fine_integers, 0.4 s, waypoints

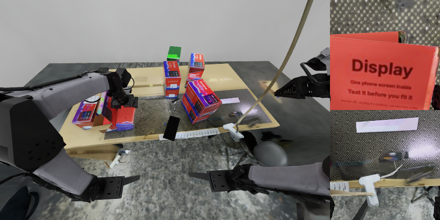R 274 -471 297, 46 2 -89, 1 -100 -2, 94. L 392 219 77, 18 6 -98, 3 -100 -5, 93. Camera 55 15 546, 54 -4 -84, -5 -100 2
27428,-47124,29698,-30279,-56,-7468,9400,39219,21914,7695,-30746,-386,-2867,9343

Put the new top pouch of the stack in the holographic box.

27417,-47100,29708,-30272,-64,-7470,9400,39219,21914,7695,-30747,-388,-2867,6042
